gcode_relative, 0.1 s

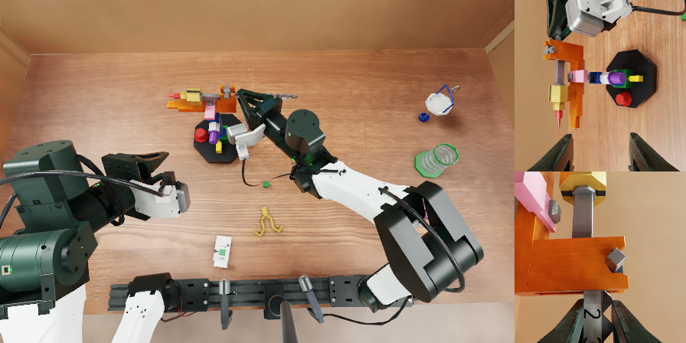R 423 54 239, 74 68 -2, 6 -3 100, 18. L 233 191 315, 65 -42 -63, -70 -1 -71, 36. Camera 61 25 785, 32 0 -95, -2 -100 -1

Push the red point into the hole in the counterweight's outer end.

T1 G91 G1 X0.1 Y-0.4 Z-1.7 A-1.0 B0.1 C-0.1 S4.4
T2 G91 G1 X0.0 Y0.0 Z0.0 A0.0 B0.0 C0.0 S37.0
